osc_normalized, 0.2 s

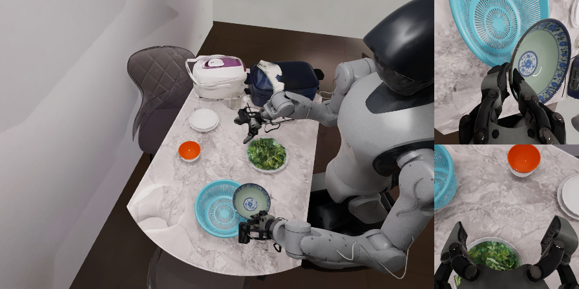R 451 -237 188, 79 13 -60, 17 -99 1, 121. L 462 175 169, 36 -57 -74, -10 -81 57, 3. Camera 644 505 1158, -7 -58 -81, -99 12 0

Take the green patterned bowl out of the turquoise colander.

[0.000, 0.000, 0.000, 0.000, 0.000, 0.000, -1.00, -0.123, 0.062, -0.008, 0.017, 0.008, 0.006, 1.00]
